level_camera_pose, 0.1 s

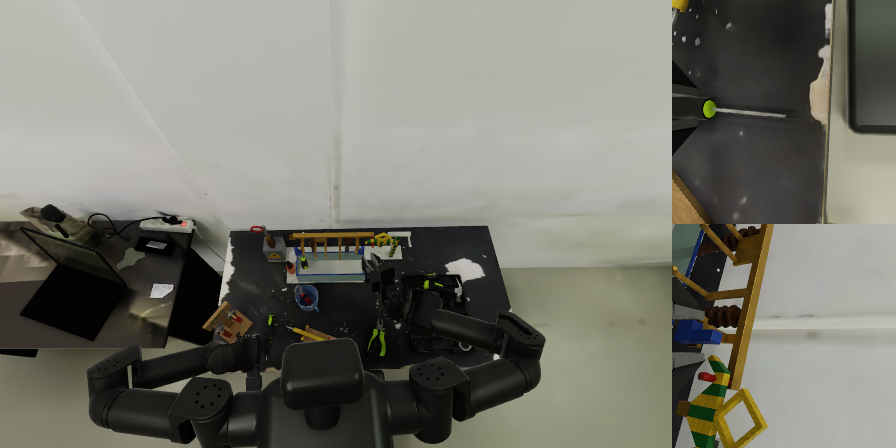R 115 1045 408, -33 34 88, 94 0 35, 26. L -265 1226 152, 3 96 28, -100 5 -6, 17. Camera 1300, 0 89 47, 100 0 0
R529761352467534588594500535026 L434807288503596528400505494017

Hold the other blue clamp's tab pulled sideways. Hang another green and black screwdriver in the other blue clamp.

R529761352468534588594500535026 L433808286501597526400500502016
